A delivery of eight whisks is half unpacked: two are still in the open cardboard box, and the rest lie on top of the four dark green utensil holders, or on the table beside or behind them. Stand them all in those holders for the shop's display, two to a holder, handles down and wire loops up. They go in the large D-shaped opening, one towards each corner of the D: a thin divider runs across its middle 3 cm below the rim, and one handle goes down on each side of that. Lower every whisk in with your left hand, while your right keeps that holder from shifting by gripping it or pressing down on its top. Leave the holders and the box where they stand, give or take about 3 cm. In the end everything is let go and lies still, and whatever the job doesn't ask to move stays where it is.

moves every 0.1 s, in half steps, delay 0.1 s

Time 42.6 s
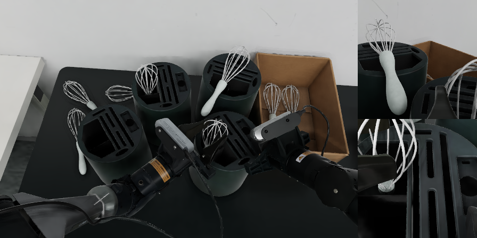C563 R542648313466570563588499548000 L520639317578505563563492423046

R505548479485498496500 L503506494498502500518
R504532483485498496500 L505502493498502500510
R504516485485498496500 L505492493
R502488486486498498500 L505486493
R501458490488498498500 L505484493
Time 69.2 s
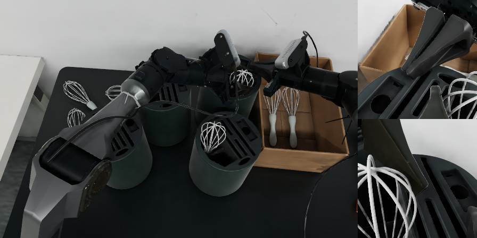C563 R547648366425536556559499580000 L540641350586547520521501402058

R502512498493500493500 L491516495
R502482502493500493500 L491512495
R503454504495502495500 L491510495
R501460504 L491510495
R496468501 L491510495
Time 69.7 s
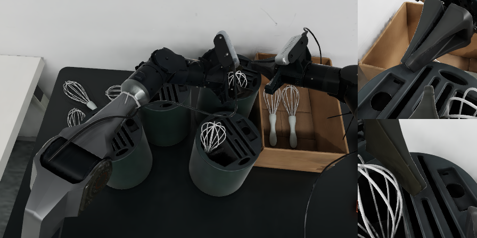C563 R548646366427541555561501579000 L540642350586548519521502402064

R496474497 L491510495
R494478497 L491510495
R494476497 L493508495
R494476497 L496508497
R494478497 L497506496
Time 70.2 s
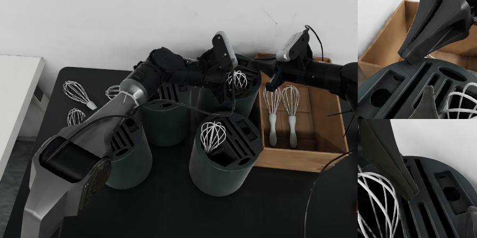C563 R548646367427541555561501579000 L539643350586548518520501402064

R493478495 L500506498
R493478495 L500506498
R494478497 L500504498
R494478497 L500504498
R493478495 L500504498
R493478495 L500504498
R493478495 L500504498
R493478495
R493478495
R493480495
R494482497
R496488497
R496490499
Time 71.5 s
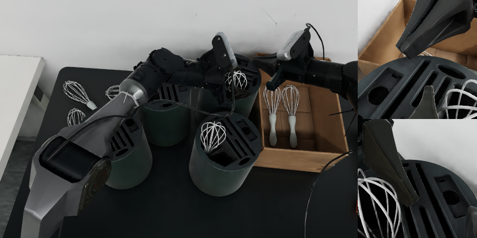C563 R548644366427541555561500580000 L539643350586548518520500402064

R496490499
R496490499 L498492500
R498488498 L498486498
R498480498 L494462497
R498472498 L488436498502500498500
R504464497498502498500 L475394497
R509460495494504499500 L465360495505496495500
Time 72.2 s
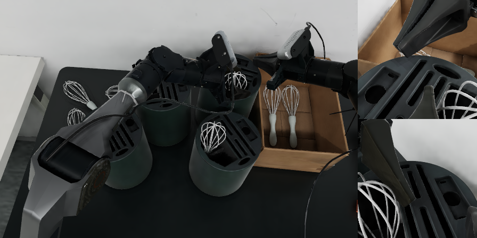C563 R548643366427541555560501580000 L538641349586549516519498402064

R529468490484510498500 L452340488503492492500
R549480486475516497500 L445336483503488490500
R572502478463528495517 L439352484494482487508
R585518473453536494517 L437370484486478486508
R576546468445542493527 L442394486480476485508
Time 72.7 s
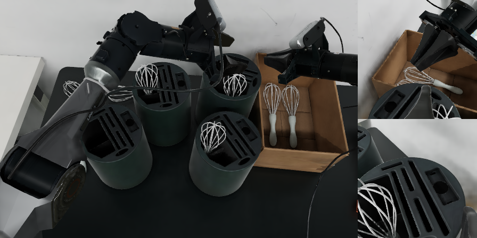C563 R556640363434552554568512572011 L529613347588544520525494403070

R564570463438542492518 L446414487476474485505
R551590461438542490518 L448428485474474483500
R545600460438544486511 L448438485470474484500
R535608461442544486505 L445442483468474484500
R525612460441546484500 L443440481465472482500
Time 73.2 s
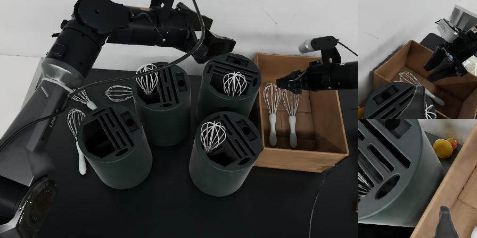C563 R569654355454577544587530539043 L518597345588539528540473413076

R513614460445544483500 L445444479467474482500
R507612459447542483500 L447446479469474482500
R503590465459536483500 L457456483476478485500
R504574471468530486500 L466462486480482486500
R504550481480522488500 L476472489487488492500
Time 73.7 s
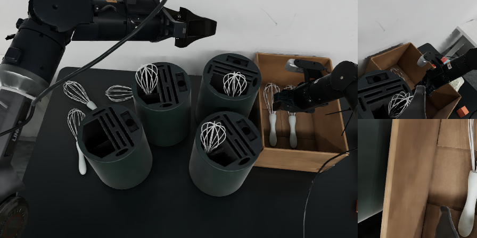C563 R571673347474594523597526502043 L508588342586536535550449429076

R502536488487514492500 L483478492491490493500
R503524494491508495500 L489482493497494496500
R501518496496504497500 L492486497
R500512498 L494488497
R500508500 L496488497
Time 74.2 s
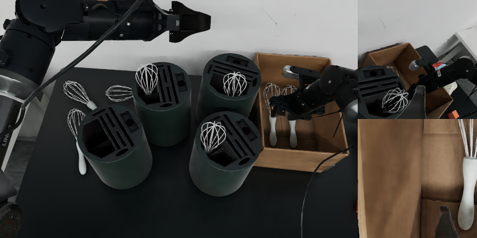C563 R571677344480596518597522491043 L506586341586536536551443435076

R500508500 L496486497
R500508500 L496484499
R500508500 L496484499
R500508500 L496484497
R500508500 L496484497
R498506502 L496484499
R498504502 L496484499
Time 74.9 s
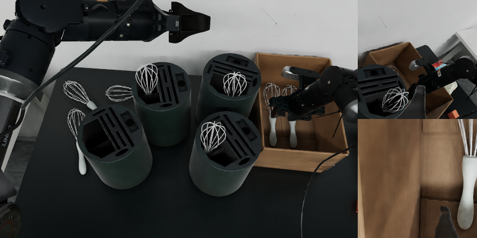C563 R572678344480596518597521492043 L506587341586536536551443435076

R500504502 L496484497
R500504502 L496484497
R500504502 L496484499
R500504502 L496484499
R500504502 L496484497
R500502502 L496484497
R500504502 L496484499
L496484499
L496484497
L496484497
R508494513502500500500 L496484499
R516482526506502501500 L496484497
R521468556515502504500 L496484499
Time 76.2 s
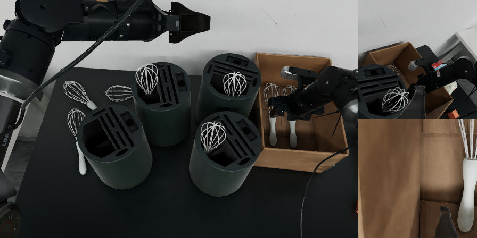C563 R571678345481596519597521492043 L506587341586536536551443435076

R526456577519504508500 L496484499
R521520550504502503500 L496484497
R508588511488498500500 L496484497
R494620485482496498500 L496484499
R490616483484494498500 L496484499
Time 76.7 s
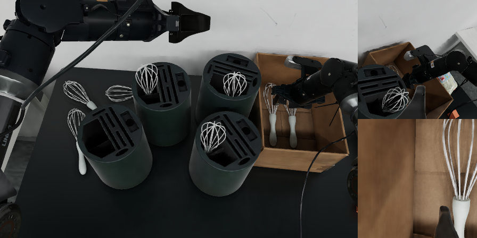C563 R575683354480595523597522491043 L506587341586536536551443435076

R487578494494496499500 L496484497
R488550502 L496484497
R493526505 L496484499
R497514504 L496484499
R498506502 L496484499
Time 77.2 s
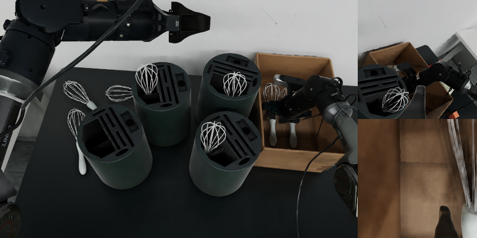C563 R573698352481597517597521491043 L506587341586536536551443435076

L496484497
R498500500500498500495 L496484499
R498500500500498500495 L496486499
R498500500500498500490 L496488499
R498498500500498500490 L496488499
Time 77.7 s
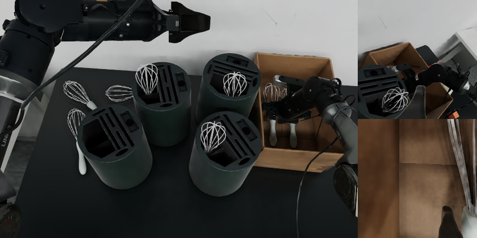C563 R573699352481597517597521491037 L506587341586536536551443435076

R498498500500498500490 L496488499
R498496502500498500490 L496488499
R498498502500498500490 L496488499
R500496502500498500490 L498490500
R500496500500498500490 L498492500
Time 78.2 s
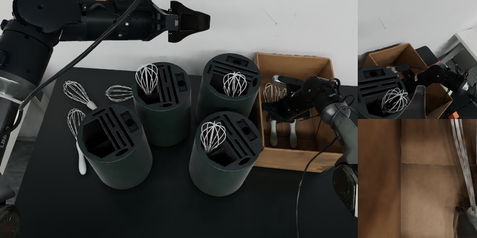C563 R572699352481597517597521491018 L506586341586536536551444435076

R500496500500498500492 L498492500
R500496500500498500493 L498492500
R502496500500498500495 L498492502
R502496500500498500495 L498492502
R500496500500498500505 L498494500
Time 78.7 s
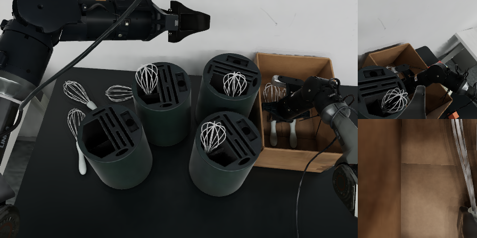C563 R572699352481597517597521491013 L506586341586536536551444435076

L498494500
L498494502
L498494502
L498494502
L498494502
L498494502
L498494502
L498494502
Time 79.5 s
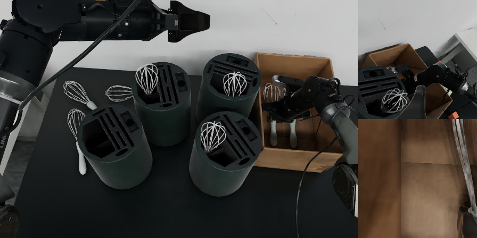C563 R572699352481597517597521492014 L506586340586536536551444435076

L498494502
L498496502
L498496502
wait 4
R502494500
R504490499
R506470499
R508450499502498502500
R512418496506490501500
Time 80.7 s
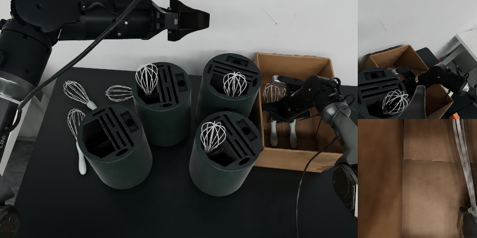C563 R572698352480597516597521493014 L505585341586535537551444435076

R514392496512484502500
R513368488519474504500
R505356479523466507500
R494350471527464507500
R485346466529466504500
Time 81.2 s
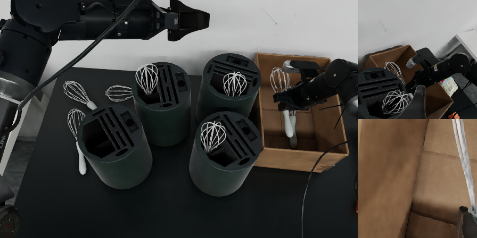C563 R574675350476594522597522511014 L505585341586535537551444435076

R466348468531478506500
R448352473532490510500
R422362478529494518500
R403370483527492525500
R385380485530482526500
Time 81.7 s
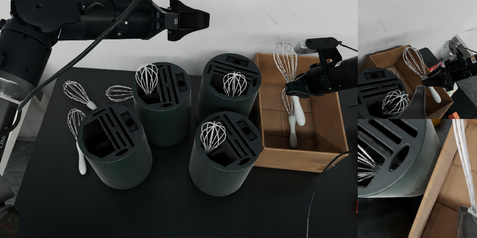C563 R566645345467587537593523529014 L505585341586535537551444435076

R379386486533474522500
R376388492542466515500
R372390497548464512500
R379392504554468509500
R386392511556472509500
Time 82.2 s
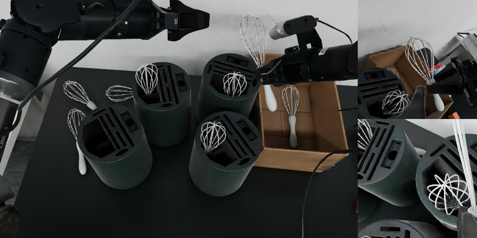C563 R539623344447570548579521557014 L505585341586535537551444435076

R409402514551482507500
R427412516547488508500
R451432513535494507500
R467446510525498507500
R485460506515500506500
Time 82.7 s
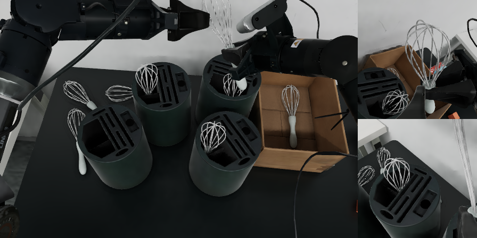C563 R524612346440556557572507569014 L505585341586535537551444435076

R494470503511502507500
R498476502507502505500
R500480502505502505500
R500482500503502506500
R500482500503502506500
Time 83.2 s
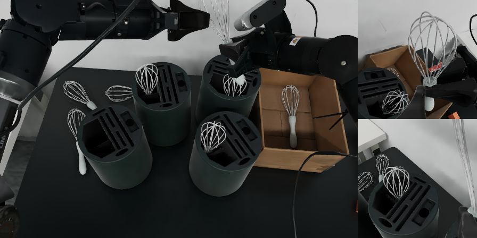C563 R523610347439553559571504570013 L505585341586535537551444435076

R498482500503502506500
R498482500505502505500
R498482500505502505500
R500482500503502506500
R500482500503504506500
R500482500503504504500
R500484500503504504500
R500482500503502504500
R500482500
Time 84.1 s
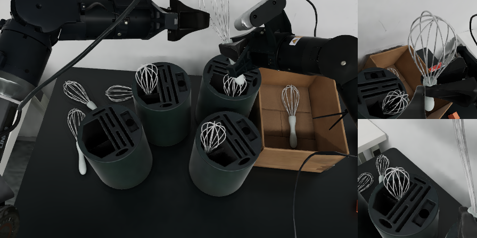C563 R523610347439553559571504570013 L505585341586535537551444435076

R500482500504502503500
R502486500
R502488500
R502490500 L506500511500498498500
R500492498500502502500 L509500525501494494500
R500494498 L505494550507486493500
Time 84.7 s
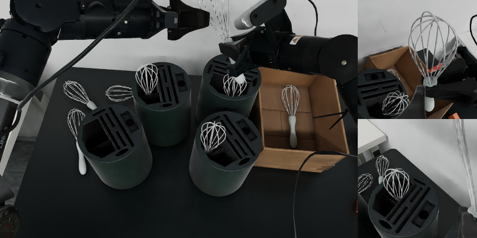C563 R523609347439552559571504570013 L505583342586534539552445434076

R500494500 L500496573509480491500
R500494500 L530516573501486490500
R500494500 L561536565494496489500
R500494498 L571542545491502493500
R500494500 L565540532491504495500
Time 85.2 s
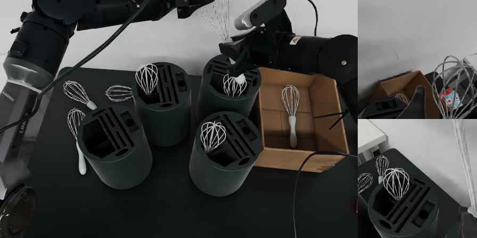C563 R523609347439552559571504570013 L510585355584528547554444437076

R500494500 L545526520496502497500
R500492500 L532518514
R500494500 L519514508
R500494500 L513514504
R500494500 L510514503496502503495
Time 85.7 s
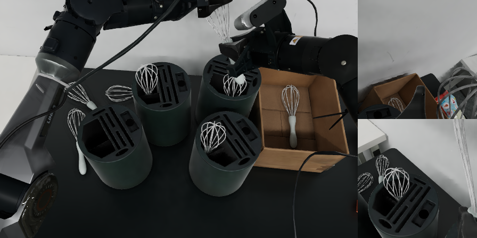C563 R523609347439553559571504570013 L515587357584526547553442438076

R500494500 L510514503496502503495
R500492500 L510516503496502503490
R500494500 L510520501496502503490
R500494500 L512522498496504503490
R500494500 L512522498496504503490
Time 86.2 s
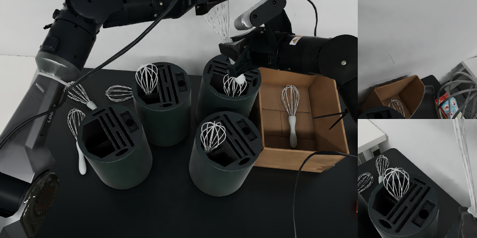C563 R523609347439553559571504570013 L515586358584526548553442438062

R500494500 L512520498496504503490
R500492500 L512522498496504503490
R500494500 L512520498496504503490
R500496500 L514520496496504501490
R500496500 L514520496496504501490
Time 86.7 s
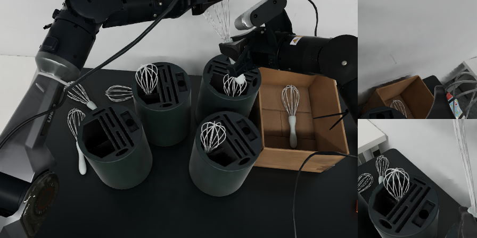C563 R523609347439552560571504570013 L515586358583526548554443438047

R500496500 L514520496496504501495
R500494500 L514518496496504501495
R500494500 L514516496496504501495
R500494500 L514516496496504501505
R500494500 L514518496496504501500
R500494500 L514518496
R500494500 L514516496
R500494500 L514516496
R500494500 L514516496
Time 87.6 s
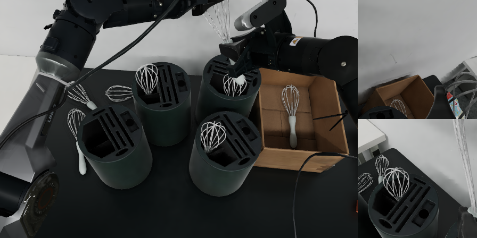C563 R523609347439552560572504569013 L515587358584526548554443438047

R500494500 L514516496
R500494500 L514516496
R500494500 L514516496
R500494500 L512516496
R500494500 L512514496
R500496500 L512514496
R500496500 L512516496
R500496500 L510516497
R500496500 L510516497
L510516497
L510516497
L510516497
L510516497
R500498500500498500531 L510516497
R500498500500498500531 L510516497
R498500500500498500519 L506512497
R500506500 L494498501
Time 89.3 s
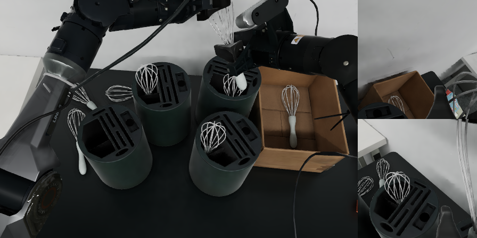C563 R523608347438551560572505569042 L518590357584528546553442438047

R500510500 L490486501
R500512500 L488484504
R500512500 L488484504
R506508497 L487484506508498503500
R509506493 L483484508513498506500
R532500480497500494500 L478490517527498519500
R558500466497500492500 L473494528541500533500
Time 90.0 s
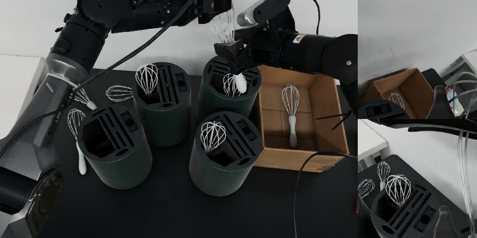C563 R523606346438550561572504569044 L518591357584529545553443437047

R581544503494504485495 L482494529545504532500
R591590545489506481495 L493490523542506529500
R587630577487508480490 L508486511537510523500
R581654592485508480490 L517482504535512522500
R561658579485502482490 L520484497533512520500
